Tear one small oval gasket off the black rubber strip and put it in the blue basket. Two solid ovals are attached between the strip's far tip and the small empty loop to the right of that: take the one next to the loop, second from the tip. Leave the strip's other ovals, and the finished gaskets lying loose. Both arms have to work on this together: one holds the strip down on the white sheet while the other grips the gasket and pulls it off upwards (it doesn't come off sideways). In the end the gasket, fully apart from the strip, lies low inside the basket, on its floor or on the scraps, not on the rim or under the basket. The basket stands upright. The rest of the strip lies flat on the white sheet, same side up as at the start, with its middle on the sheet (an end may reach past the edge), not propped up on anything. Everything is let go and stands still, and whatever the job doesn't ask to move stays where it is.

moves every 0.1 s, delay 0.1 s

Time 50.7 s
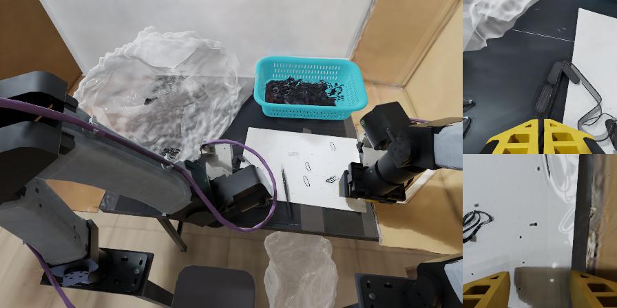C555 R563639314492599514598510482040 L491635330508564576599485502000

R492505494497500504500 L492509501
R490505494497500504500 L492508501
R489504494498500504500 L494506502
R488504494498500504500 L495505502
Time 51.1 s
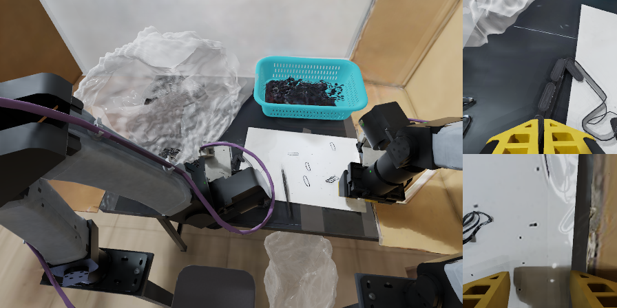C555 R563639315493599514598509481040 L490636330508564576599484502000

R487504494497500505500 L495505502
R488505494497500505500 L495505502
R490505494497500505500 L495504502
R490504494497500505500 L495504502
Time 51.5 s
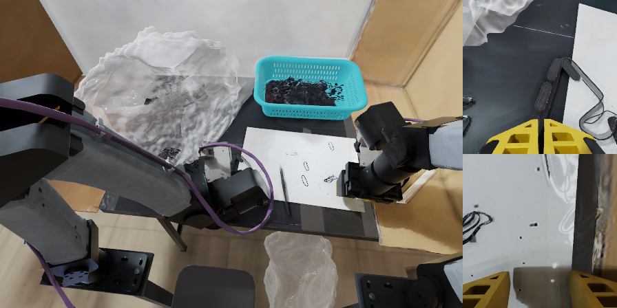C555 R562639315494599514598509481040 L490637330509564577599484502000

R490504493497500506500 L495503501
R490504493497500506500 L495503500
R490504493497500506500 L496503499
R490504493497500506500 L496503499
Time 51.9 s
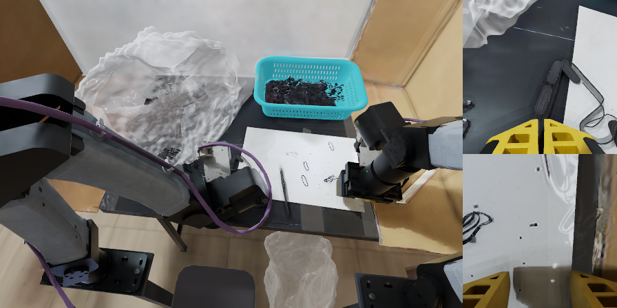C555 R562639315494599514598509481040 L490637331509563577598482502000

R490504493497500506500 L496503499
R490504493497499505500 L496503499
R490504493497499505500 L496503499
R490504493497499506500 L497503499
R491504493497500506500 L497503499
R491504493497500505500 L497503499
R491504493497500505500 L498502499
R491504493497500505500 L498502499
R491504493497500505500 L498502499
R491504493497499505500 L498502499
R491504493497499505500 L498502499
R491504493497499505500 L498502499
R491504493497499505500 L498502499
R491504495497499505500 L498502499
R492503496497499505500 L498502499
R491502498497499505500 L498502499
R491502499498499506500 L498502499
R491501499498499506500 L498502499
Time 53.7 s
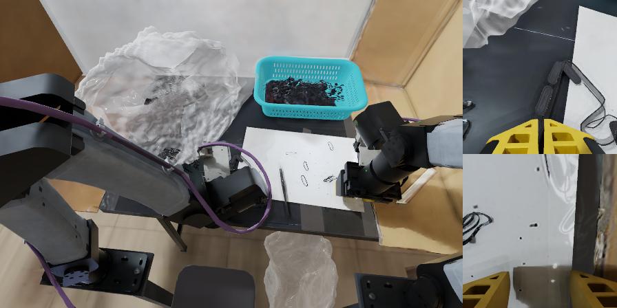C555 R562639315494599513598508481040 L490637331509563577598482503000

R491501499499499506500 L498502499
R492497498499500506500 L500499500
R493492498499500506500 L502497500
R494480499499499506500 L503490500
R494469498498499505500 L503483500
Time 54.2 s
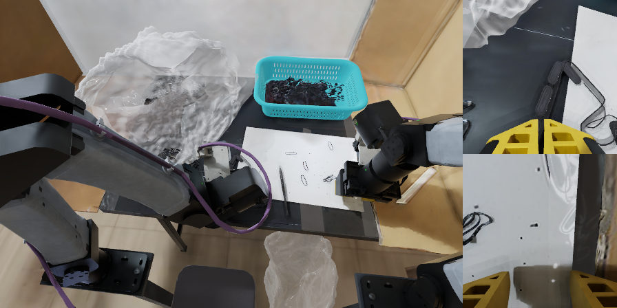C555 R561639316493599513598509481040 L490637331509563577598483503000

R496456499499499504500 L502470497
R499448496498499503500 L503456494
R501451493497499503500 L505446485502500494500
R503458490495499502500 L512439479504500489500
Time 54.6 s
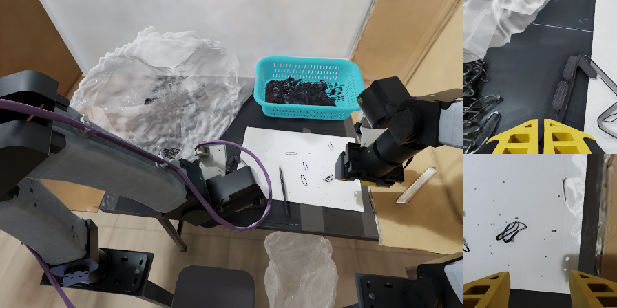C555 R560629320491598516598512482040 L485636329502567574600494503000

R504474485494499501500 L515447480505500487500
R503486483494499501500 L513458486506499488500
R503492483495499502500 L512466494507497488500
R502493486496499502500 L515466496507497487500
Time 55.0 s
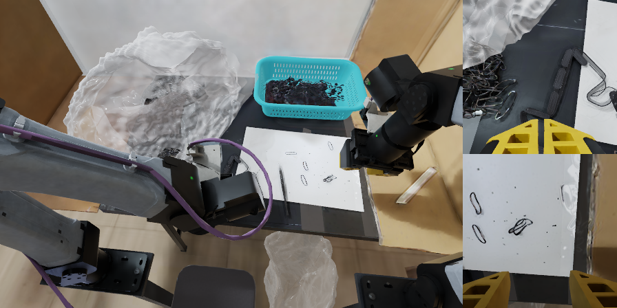C555 R560620321491598515598512482040 L483628322502569572600496501000

R501493489498500502500 L519464497508498485500
R501492490 L521462498509498484500
R500492492 L523462499509498484500
R500494495 L524463502509498484500
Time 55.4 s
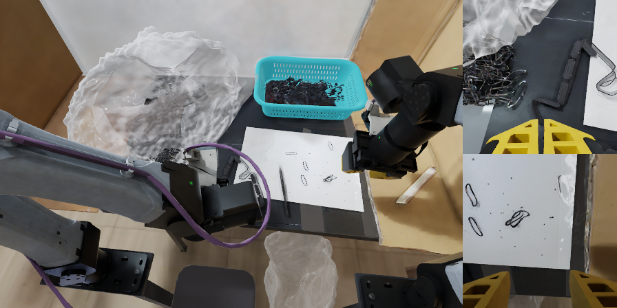C555 R560620319490599513598512481040 L481628319500570572600498502000

R500498497 L524465504509499483500
R500500500 L524467505509499484500
L524467505508499484500
L524468505508499484500
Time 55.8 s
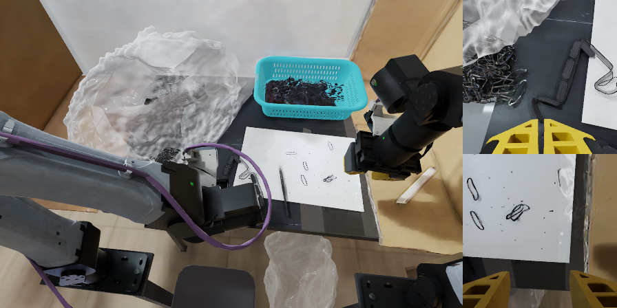C555 R560619317489599512597513481040 L481627319500569572600497503000

L521471505507499486500
L514481504506499490500
L509491502503500494500
L505497501501500497500
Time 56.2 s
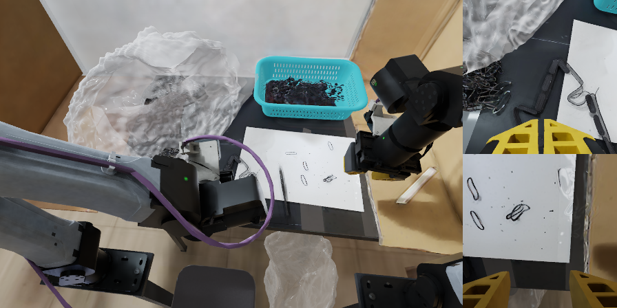C555 R560619317489599512597513481040 L485619320506565576599487503000

L504499501
L503500500
L502500500
hold
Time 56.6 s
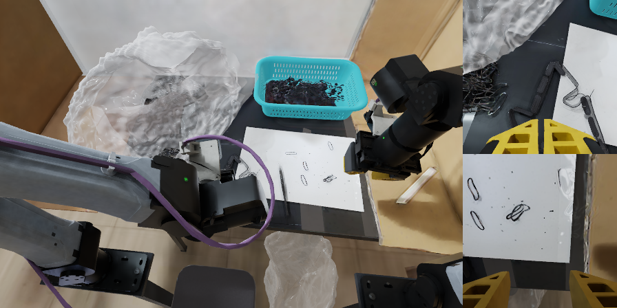C555 R560619317489599512597513481040 L486619320507564577599485503000

hold
hold
R499507498 L507504501497501502500
R498515496 L514508503494501503500
R497526492 L522515505490501506500
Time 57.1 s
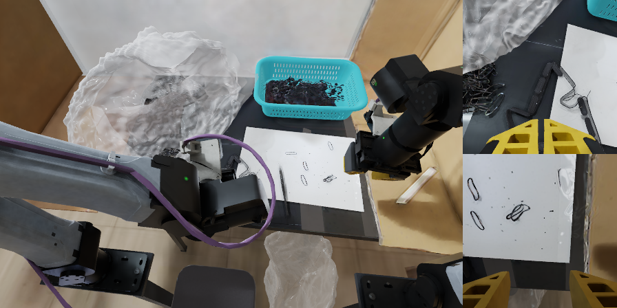C555 R560619317489599512597513481040 L488618320509564577599483503000

R497536489 L524526505485502510500
R497540490 L522534504483503512500
R496539495 L520538502481504512500
R497534499 L514543500481504513500
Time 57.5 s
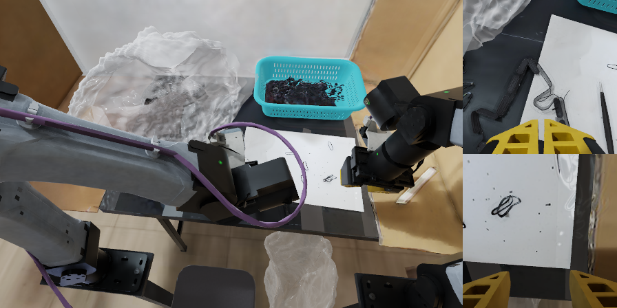C555 R560626314489599510598513482040 L497620323507569572599485505000

R497530500 L509545498480504514500
R498522500 L501537496484504512500
R499519499 L495533494486504511500
R500518497 L492530493487503511500
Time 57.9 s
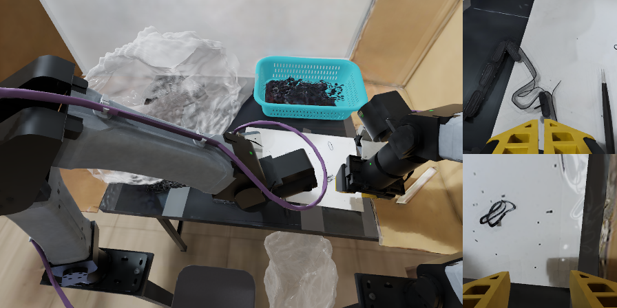C555 R560634315488598513597514482040 L504630324504579561600492504000

R500519495 L492529495489503510500
R501519493497501499500 L491528495491502509500
R501517493497501499500 L490524495493502508500
R501516493 L491522496494502507500
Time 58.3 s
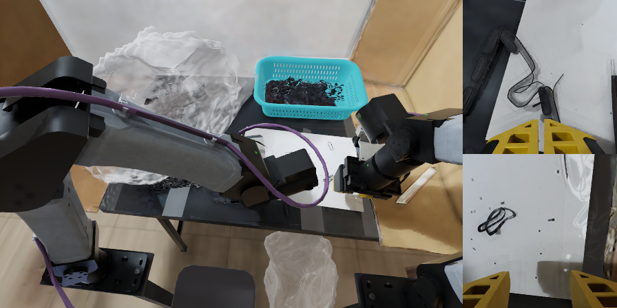C555 R559636316488598514597514482040 L505633324502582557600495503000

R501514492497501499500 L494520498494501507500
R501513492497501499500 L496519500494501506500
R501513491497501499500 L498517501495501506500
R501513491497501499500 L499515502495501505500
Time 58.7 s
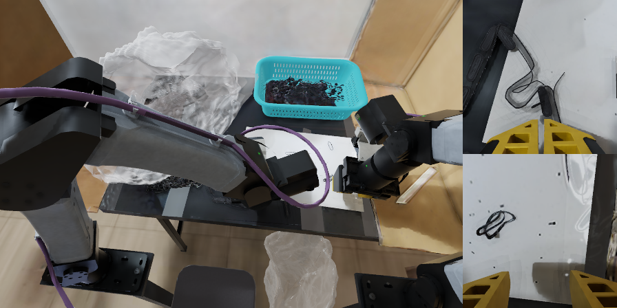C555 R559636316488598514597515482040 L505635324501583556600496503000

R501513490497501499500 L500515501495501505500
R501510492497501499500 L499515501495501505500
R500505497 L498516501495501506500
R500502499 L497516501495502506500
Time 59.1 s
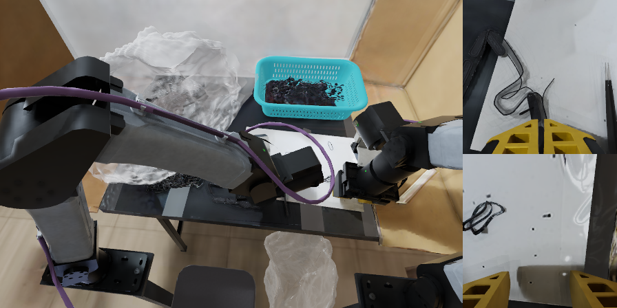C555 R559639314488599512597514481040 L508635326502583556600495503000

R500502499 L495516499495502506500
R500502499 L493516498495501506500
R500502499 L492516497495501506500
L492516497495501506500
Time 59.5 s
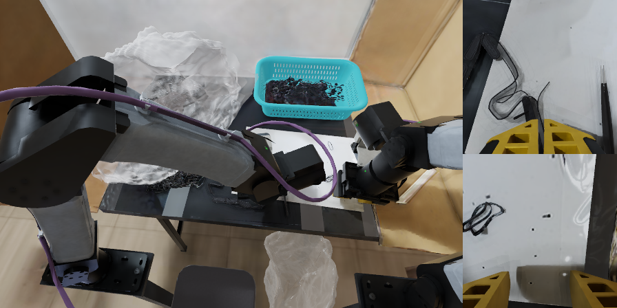C555 R559639314489599512597513481040 L509635326502583556600496503000

L492516497495501506500
L492517497495501506500
L493514497495501505500
L494509498496501504500
L496504498498501503500
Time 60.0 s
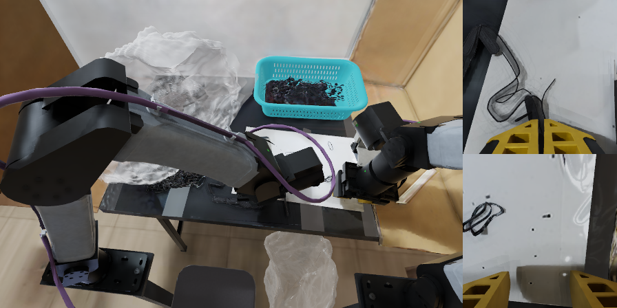C555 R559639314489599512597513481040 L508638326500584554600499503000

L496503498
L496503498
L496503498
L496503498
L496503498
L496503498
L496503498
L496503498
L496502498
L496502498
L496502498
L496502499
L497498499
L499494499
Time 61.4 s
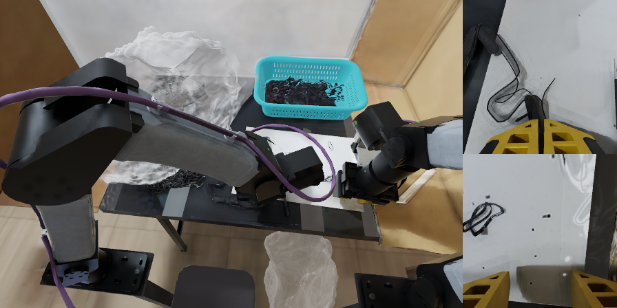C555 R559639314489599512597513481040 L508638326499585553600500502000

L500490496499492499528
L503487493499485495528
L510489491500479491516
L517491491501476487500
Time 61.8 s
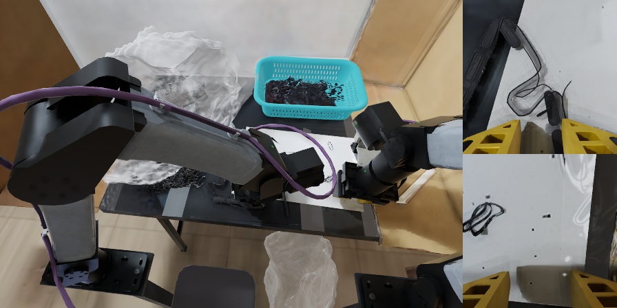C555 R559639314489599512597513481040 L504638325492586550600506506027

L517496493503482488500
L515499496503488489500
L513500499503493491500
L514502500503496492500
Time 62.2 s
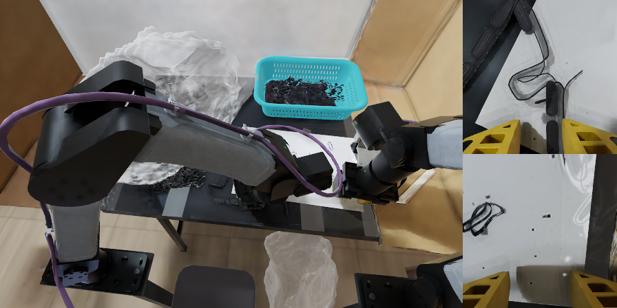C555 R559639314489599512597513481040 L505639322487587547597502524027

L514501501504498493500
L515502501504498493500
L516501502503499493500
L518501503503499493500
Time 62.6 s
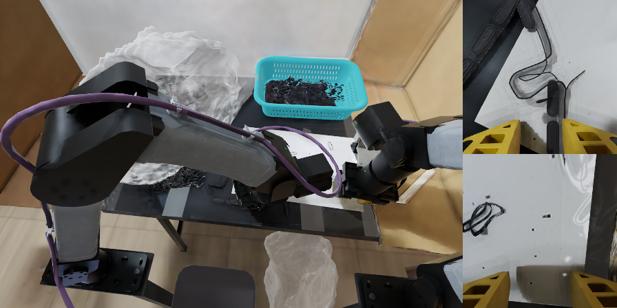C555 R559639314489599512597513481040 L505639322486587547596501527027

L520501504503499493500
L522501505503499493500
L524501506503499492500
L525501507503499491500
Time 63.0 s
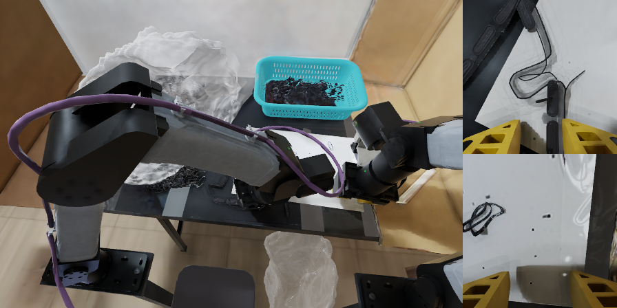C555 R559639314489599512597513481040 L505639322484587547596503527027

L525502507504499490500
L525502506504499489500
L525502506504499489500
L525502506504499489500
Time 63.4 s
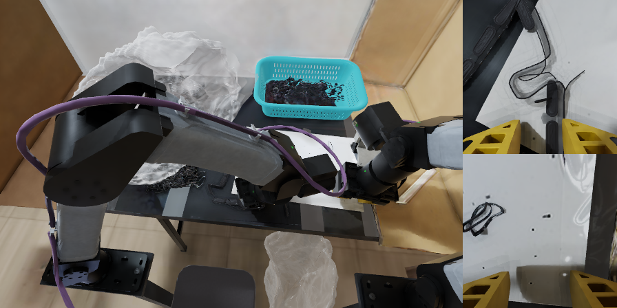C555 R559639314489599512597513481040 L505639322483587547596505527027

L525502506504499489500
L525502506504499488500
L525502506504499488500
L525502506504499488500
L525502506504499489500
L524502506504499489500
L525502506504499489500
L525502506504499488500
L525502506504499488500
L500500500500500500500
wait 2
L502500499
L502500499500500499495
L502500499500500499495
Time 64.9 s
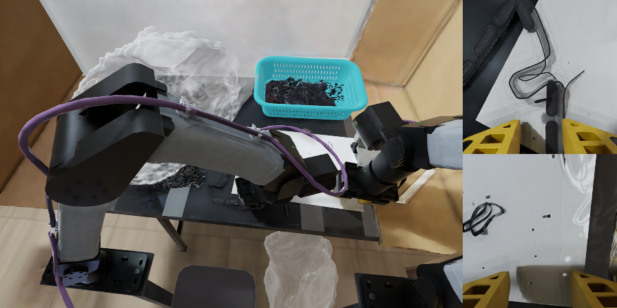C555 R559639314489599512597513481040 L505639322482587546596505527026

L501500500500500499492
L502500500500500499492
L501500500500500499492
L501500500500500499492
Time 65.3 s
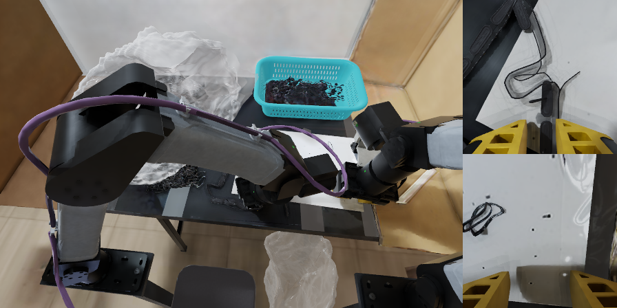C555 R559639314489599512597513481040 L505639322482587546596505527016

L501500500500500499494
L501500500500500499495
L501500500501500499495
L501500500501500499495
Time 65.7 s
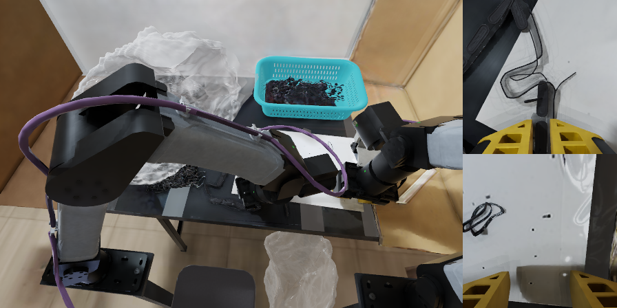C555 R559639314489599512597513481040 L505639322482587546596505527008

L501500501501500499495
L501500501501500500506
L501498501
L502496502
